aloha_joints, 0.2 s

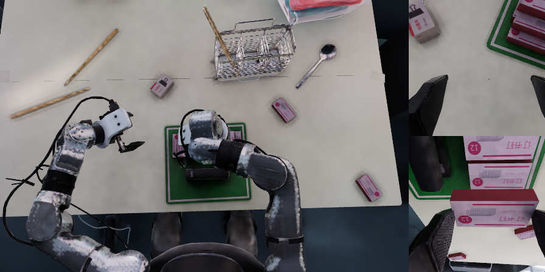R joints -103 -17 94 18 10 72 89, 296 -51 105, -1 -28 -96, 100 0 -1, 67. L joints -60 73 -61 19 -49 15 -58, 333 180 88, 29 -64 -71, -91 -41 0, 78. Camera 149 7 863, 21 -1 -98, -1 -100 1
[-1.042, 1.283, -1.068, 0.333, -0.850, 0.266, -1.017, 0.95, -1.799, -0.303, 1.640, 0.315, 0.183, 1.251, 1.560, 0.82]

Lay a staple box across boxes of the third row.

[-1.042, 1.283, -1.068, 0.333, -0.850, 0.266, -1.017, 0.96, -1.884, -0.183, 1.708, 0.514, 0.315, 1.156, 1.527, 0.67]
